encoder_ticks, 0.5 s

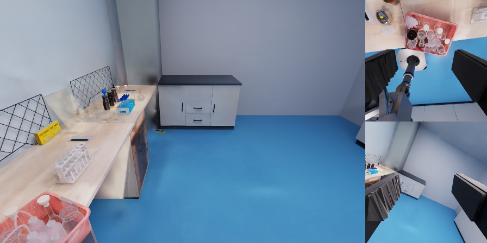R joints 122 13 22 -114 98 140 20, 219 -512 741, 99 6 12, 0 -89 46, 72. L joints -63 69 -7 64 -35 116 -21, 365 592 541, -3 -15 -99, 99 -15 -1, 72. Base. Head 0 26. Camera 75 1 673, 90 0 -45, 0 -100 0
3438,2190,2295,753,3166,3636,2276,72,1329,2838,1973,2774,1646,3367,1805,72,0,0,2048,2048,2348

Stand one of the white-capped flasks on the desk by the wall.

3438,2190,2295,753,3166,3636,2276,72,1329,2838,1973,2774,1646,3367,1805,71,24,1,2039,2048,2347
